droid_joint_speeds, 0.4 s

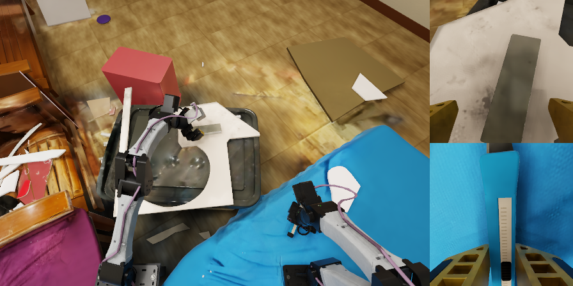R joints 11 75 28 -37 6 41, 187 -290 21, 12 -8 -99, -51 -86 1, 21. L joints -12 156 137 -39 32 45, 593 96 34, 32 -61 -72, -90 -42 -4, 89. Camera 49 7 878, 47 1 -88, 0 -100 -1

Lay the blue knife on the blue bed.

[0.00, 0.00, 0.00, -0.01, 0.00, 0.01, 0.44, 0.00, -0.02, -0.03, 0.03, 0.00, -0.01, 0.07]
